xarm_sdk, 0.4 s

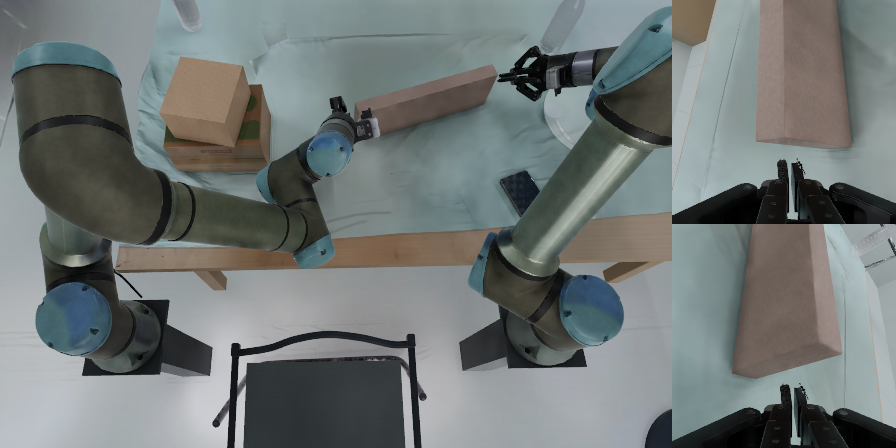R 619 -447 84, 42 68 -60, 67 22 71, 5. L 488 -37 103, 73 -13 -67, -68 -21 -71, 5. Camera -157 -16 993, 39 1 -92, -1 -100 -1
right.set_servo_cartesian([619.1, -447.3, 83.8, 130.2, -21.6, 131.5])
right.set_gripper_position(53)
left.set_servo_cartesian([487.6, -37.4, 103.3, -133.3, -14.0, -87.1])
left.set_gripper_position(53)

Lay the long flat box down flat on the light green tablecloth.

right.set_servo_cartesian([617.3, -441.5, 73.6, 130.1, -21.6, 131.5])
right.set_gripper_position(59)
left.set_servo_cartesian([489.6, -41.0, 82.0, -133.4, -13.9, -87.1])
left.set_gripper_position(54)
